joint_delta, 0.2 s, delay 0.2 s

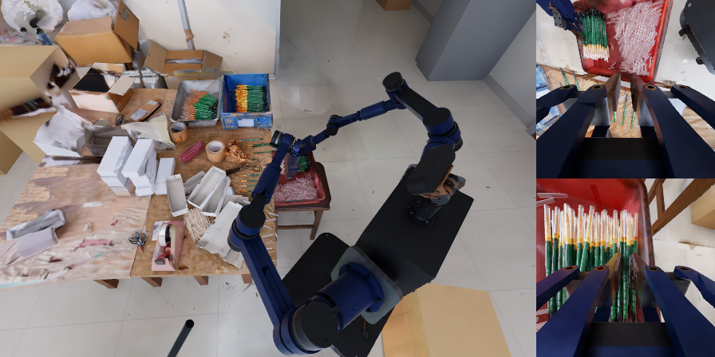R joints -34 45 -60 97 13 -25, 648 -399 -137, 56 20 -81, 65 -70 28, 12. L joints -13 94 -47 83 -63 -119, 474 -103 96, 28 -24 -93, -71 60 -37, 13. Camera 23 523 1077, 41 -44 -80, -74 -67 -1

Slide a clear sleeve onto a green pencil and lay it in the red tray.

R529496495544539476501 L500500500500500500501
